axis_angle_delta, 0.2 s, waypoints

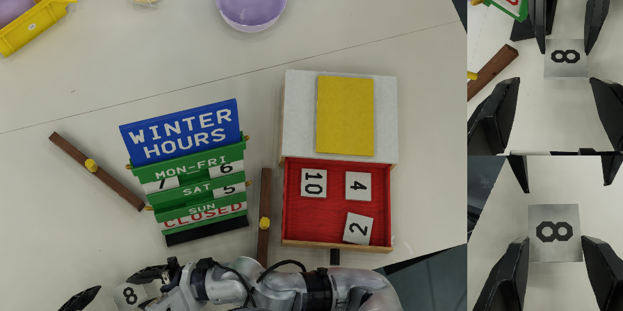R 180 132 57, 15 87 -47, 85 13 52, 41. L 169 184 79, 52 -67 -53, -80 -16 -58, 58. Camera 77 9 939, 30 -8 -95, -24 -97 0

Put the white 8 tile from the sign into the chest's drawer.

right position: 0.2 -2.1 0.5; rotation: -0.22 0.88 -0.42 2.2; gripper: 0.0
left position: 1.9 -0.1 3.0; rotation: 0.03 -0.94 -0.35 11.6
